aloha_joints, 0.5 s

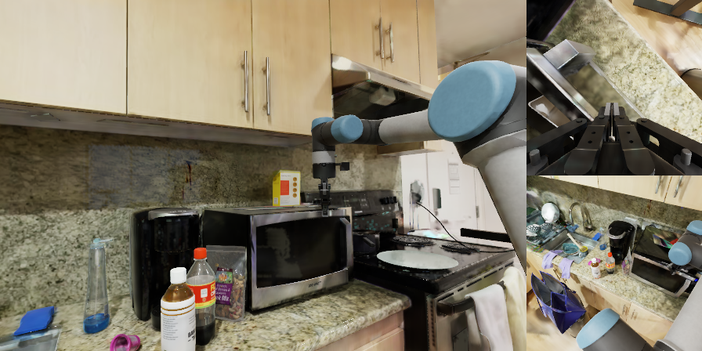R joints -223 -71 65 -86 -91 121, 554 -346 216, 2 -3 -100, -26 96 -4, 1. Camera 308 526 296, 48 -88 5, -88 -48 -2
[-3.900, -1.231, 1.128, -1.502, -1.588, 2.119, 0.01]

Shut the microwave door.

[-3.897, -1.153, 1.027, -1.475, -1.589, 2.121, 0.01]
